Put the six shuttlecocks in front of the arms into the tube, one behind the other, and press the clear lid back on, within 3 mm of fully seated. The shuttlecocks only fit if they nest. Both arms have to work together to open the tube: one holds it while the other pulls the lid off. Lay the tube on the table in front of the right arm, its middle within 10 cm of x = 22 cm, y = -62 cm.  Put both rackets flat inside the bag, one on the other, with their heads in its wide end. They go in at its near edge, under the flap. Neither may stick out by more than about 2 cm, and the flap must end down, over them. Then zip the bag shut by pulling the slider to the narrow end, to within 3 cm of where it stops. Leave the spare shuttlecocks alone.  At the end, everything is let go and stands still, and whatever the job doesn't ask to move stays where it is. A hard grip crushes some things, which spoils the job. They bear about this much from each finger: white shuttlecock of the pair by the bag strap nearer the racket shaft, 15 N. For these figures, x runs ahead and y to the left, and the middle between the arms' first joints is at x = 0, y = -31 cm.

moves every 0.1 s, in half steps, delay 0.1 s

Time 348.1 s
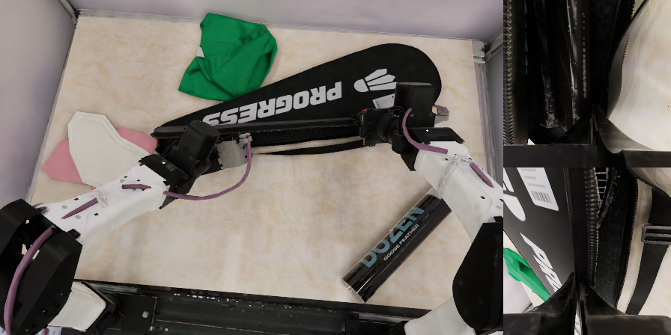C575 R560678330498583555505555417002 L465687312519584551529545415000

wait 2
L510486477
L519472450
L519470446
L515454428500494498500
L500448422496488498500
L489446411492484501500
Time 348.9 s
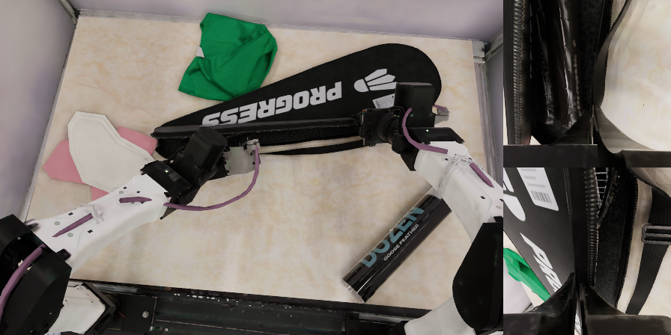C575 R560678330498583555505555417002 L471682308524581553528547416000

L468456427486472497500
L449470449479460492500
L433482471475448488500
L430482483472444485500
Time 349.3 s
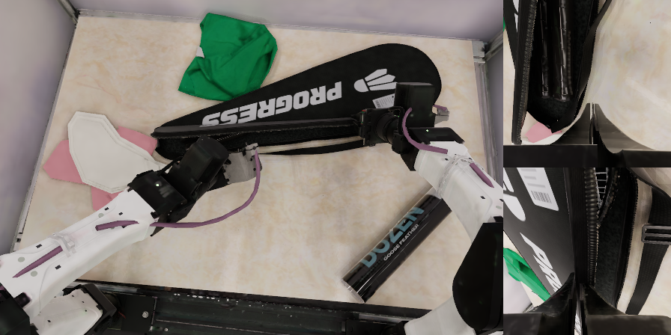C575 R560678330498583555505555417002 L470674301523582552537542417000

R500502498512500501499 L438474488474444481500
R500504498524498502499 L446468485476444476500
R500506498536500502499 L450468483475446474500
R500500500542498502499 L452470481475446474500
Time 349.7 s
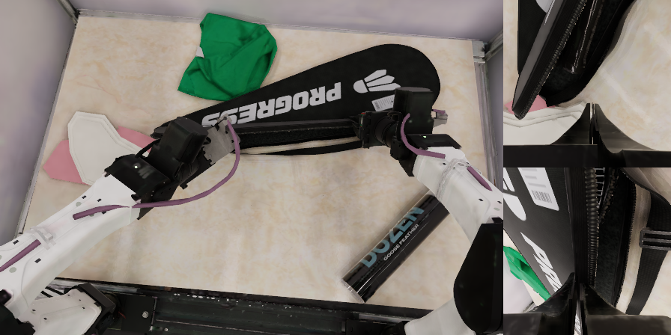C575 R560680329497580559504559420002 L461671303516586549561531427000

R498494502544498500499 L454470481473446475500
R499490506546498499499 L456470480473448475500
R501490506548498499499 L456470480473448475500
R501490506548498499499 L456474480473446475500
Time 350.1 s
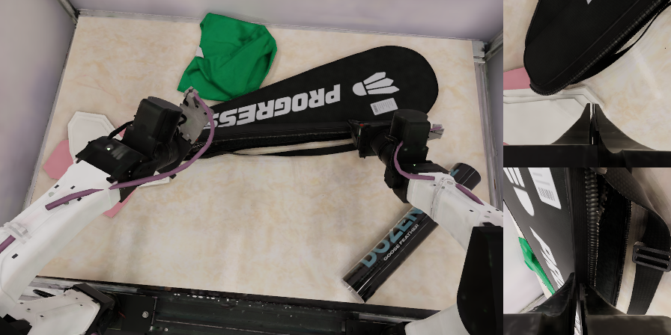C575 R559682328496568573503573432002 L453666305514588546580517443000

R503490506548498499499 L461486488476444478500
R503492508548498499499 L466496497478444480500
R501496510536498500499 L471514513482442486500
R501496510526498499499 L474532525483440492500
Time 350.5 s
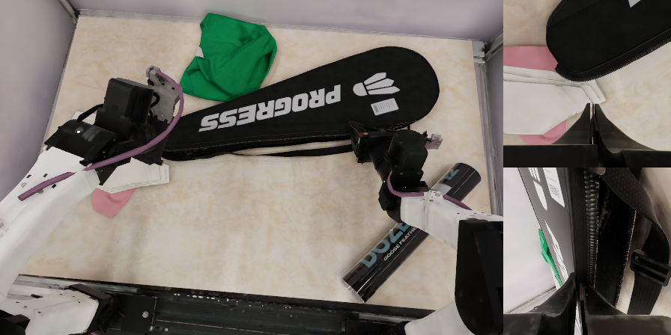C575 R559681327496552585502585448002 L447662308513589544593505464000

R503492510516498498499 L477540530485442495500
R503492508512498499499 L479536530490446497500
R502496504508500499499 L477526528494450501500
R502500504506500499499 L480514518498462502500
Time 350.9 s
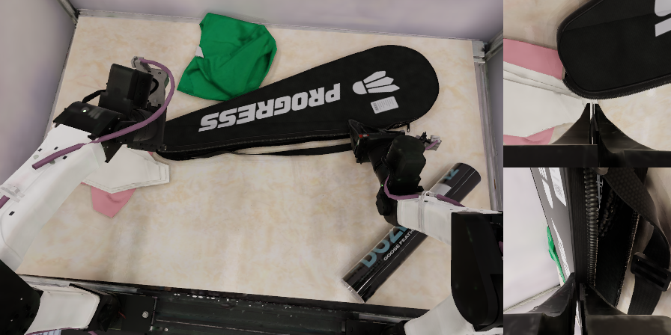C575 R559681328495546589503589454002 L445668313506591541599499487000

R504502502 L484512518498468502500
R504502502 L483512516498472504500
L484512518498472504500
L481514514498474504500
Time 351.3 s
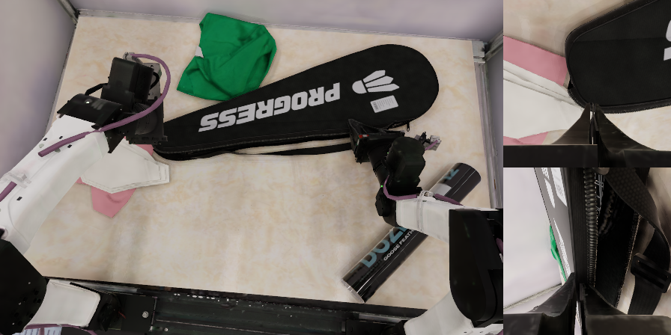C575 R559681329495544590503590456002 L444669317502591541600498500000

L481512510498476504500
L481510512498476504500
L483510514498476504500
R502504500 L487510509498480504500
